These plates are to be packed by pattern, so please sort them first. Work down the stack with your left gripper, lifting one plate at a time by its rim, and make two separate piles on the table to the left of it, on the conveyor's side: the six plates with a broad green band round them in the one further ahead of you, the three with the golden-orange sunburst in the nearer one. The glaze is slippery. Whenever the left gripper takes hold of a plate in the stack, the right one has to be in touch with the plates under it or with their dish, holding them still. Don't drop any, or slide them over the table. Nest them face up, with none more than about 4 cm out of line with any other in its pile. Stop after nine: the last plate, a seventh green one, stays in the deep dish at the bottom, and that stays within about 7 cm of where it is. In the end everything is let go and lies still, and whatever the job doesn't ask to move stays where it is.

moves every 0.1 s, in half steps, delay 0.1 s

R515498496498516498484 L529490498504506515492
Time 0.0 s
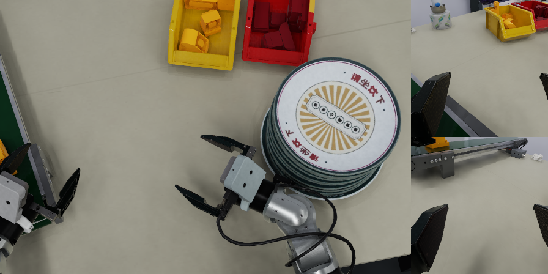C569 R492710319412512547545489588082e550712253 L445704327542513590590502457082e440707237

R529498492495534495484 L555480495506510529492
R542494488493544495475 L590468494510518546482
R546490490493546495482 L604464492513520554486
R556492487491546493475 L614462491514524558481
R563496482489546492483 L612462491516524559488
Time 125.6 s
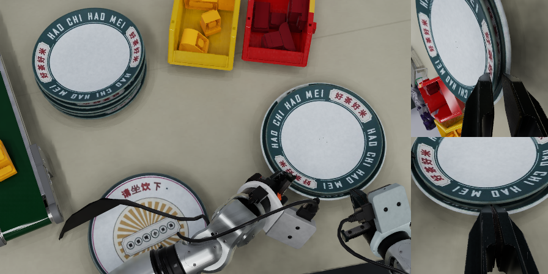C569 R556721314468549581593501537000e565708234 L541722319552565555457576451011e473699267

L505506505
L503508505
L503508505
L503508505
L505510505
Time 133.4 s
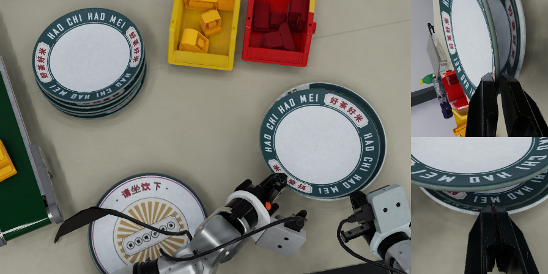C569 R556722313467549581593501537000e565708234 L539714317560550562468587462007e467703264

hold
hold
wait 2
L472486512500490500495
L446472525502482500495
L403458543502468500495
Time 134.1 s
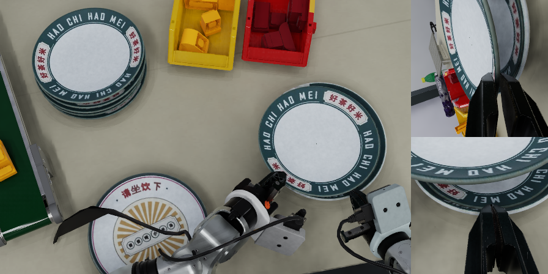C569 R556722313467549581593501537000e565708234 L536712319558549565469587462007e465702264

L375452556502458500495
L360458562502452500495
L354466563502452500495
L354476563502452502495
L352480563502452502495
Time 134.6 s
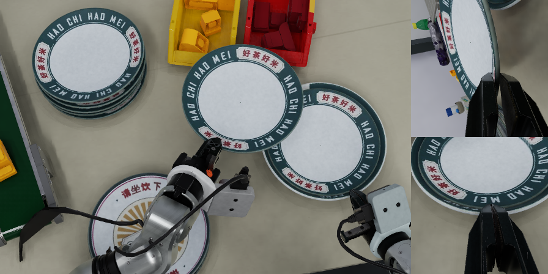C569 R556722313467549581593501537000e565708234 L506704333533548581481588456007e456699265

L348486564500450502495
L344488566497448504495
L350490564500450502495
L355496559500452502495
L372506549500458502495
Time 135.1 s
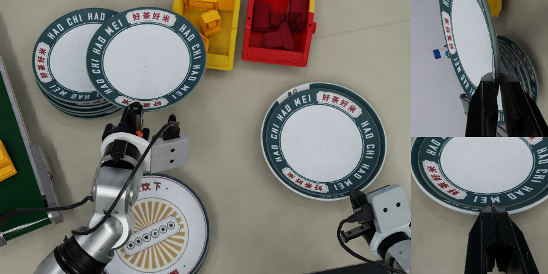C569 R556722313467549581593501537000e565708234 L474703348502548588496588452007e450695265

L387510543500464502495
L419520529500476502495
L447528519500484502495
L473530508500492502495
L485532504
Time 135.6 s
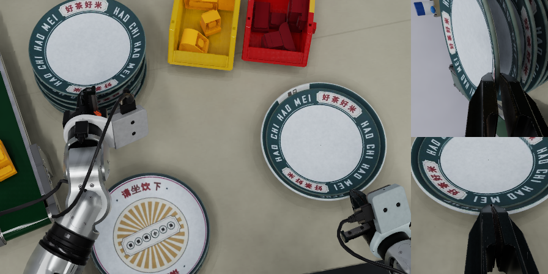C569 R556722313467549581593501537000e565708234 L459708354488548587503587452007e450694266

L486520500500496502514
L488508500500498502511
L488506498496498501507
L488510496494498501500
L486510496494498501500
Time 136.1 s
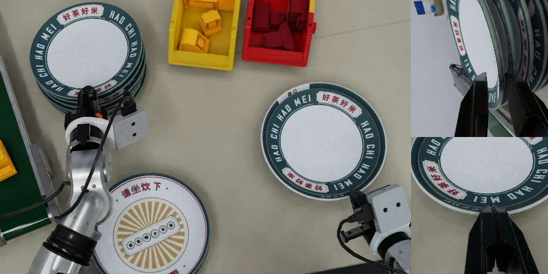C569 R556722313467549581593501537000e565708234 L459709355487546588503589454016e451695266

L486510496494498501500
L490510497494498499500
L492508497
L496506497
L498504498
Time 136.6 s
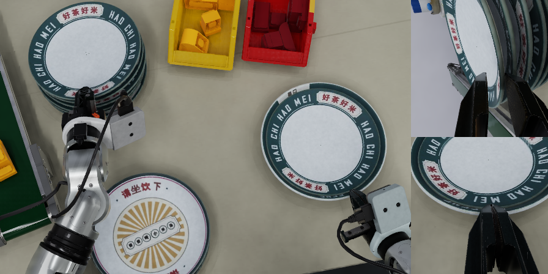C569 R556722313467549581593501537000e565708234 L458709355487548587503588452016e450695266

L498504498
hold
R500490500 L502502488
R502478498 L503500478
R508464485500500500514 L507490467
R515450476504502501507 L509482461
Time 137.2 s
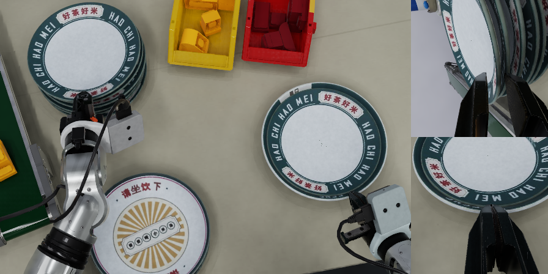C569 R556721311467553578593504537003e566707233 L457711351487550586504587450016e449695264

R517442478508502499517 L512460471
R511430491515498496512 L509450481
R511436495515498496523 L505442491504500503517
R511440495513498496516 L503438492504500503517
R508454503513500496508 L503446494504500501522
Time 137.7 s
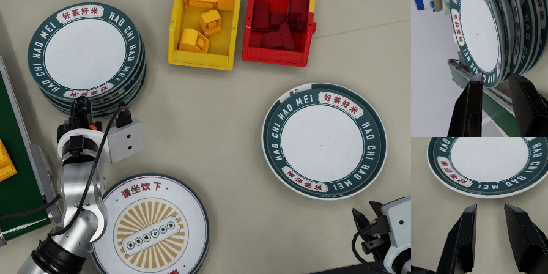C569 R558715306467554578593506536030e568705231 L458702347487549586504587451027e446694263

R505464509513500496500 L503452494504500501514
R502472512513500496500 L501468496502500500508
R502474512513500496500 L498480500
R502474512513500496500 L498490502
R502474514513498496500 L498490502
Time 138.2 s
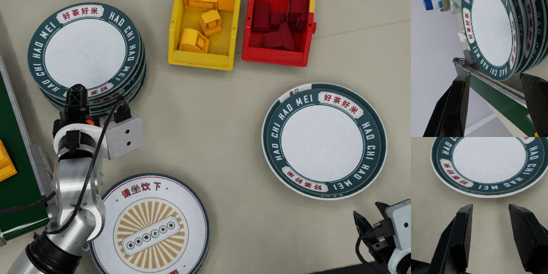C569 R559713305467553578593505536034e569704231 L459696346487550586503587450045e445691264

R502478512510498497500 L500490502
R501486506506500499500 L500490502
R502494502 L500492502
L500494502
hold
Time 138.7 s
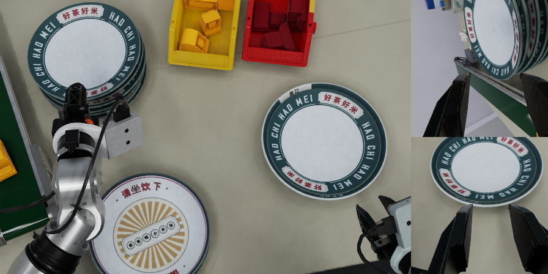C569 R559710306468550580593503536034e569704232 L458696346486549586503587451045e445691264

hold
hold
hold
hold
hold
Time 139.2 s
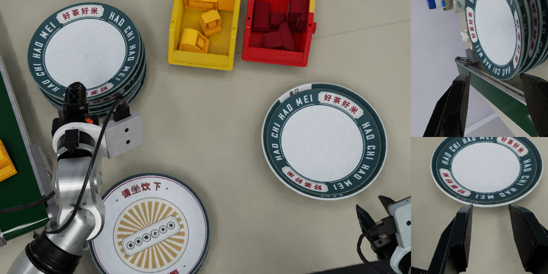C569 R559710306468550580593503536034e569704232 L459695346486549586503587451045e445691264

hold
hold
hold
hold
hold
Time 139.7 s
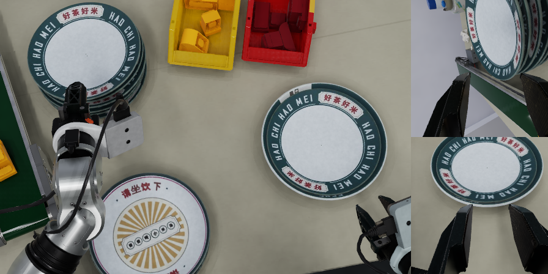C569 R559710306468550580593503536034e569704232 L459695346486549586503587451045e445691264

hold
hold
hold
hold
hold
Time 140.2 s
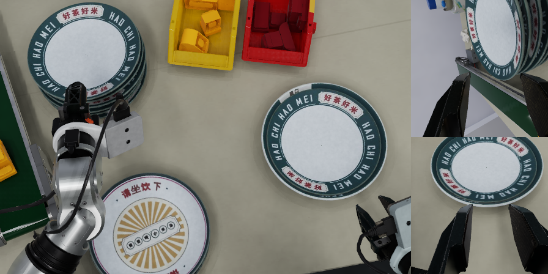C569 R559710306468550580593503536034e569704232 L459695346486549586503587451045e445691264

done
